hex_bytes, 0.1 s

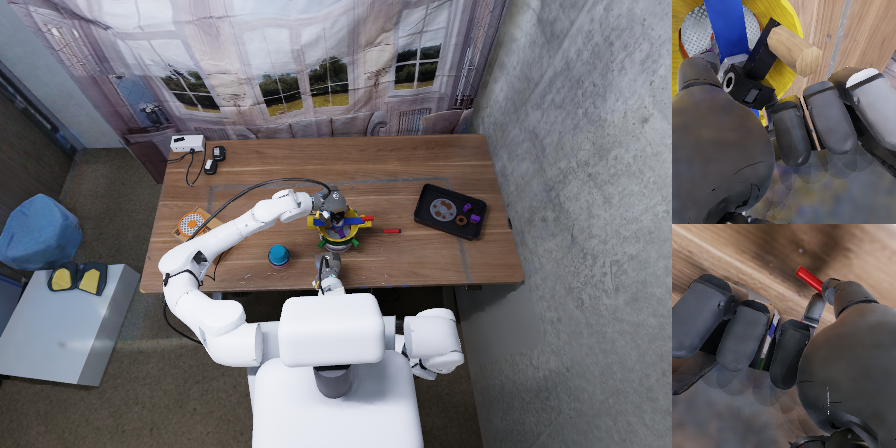R -65 1300 472, 4 100 4, -14 5 -99, 3, tips -42 -160 225, -44 -170 227, -17 -148 130, 6 -146 128, 25 -145 122. L -13 1161 621, -20 96 21, 69 -2 72, 50, tips -84 137 220, -84 197 220, -37 148 124, -17 150 123, 3 155 118. Camera 1335, -1 89 46, 100 1 0

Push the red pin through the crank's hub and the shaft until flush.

800800800800800800FFF8008008008008008008008008008008008008008008008058028068008008006FC800800800800800800800800800800800800800800800
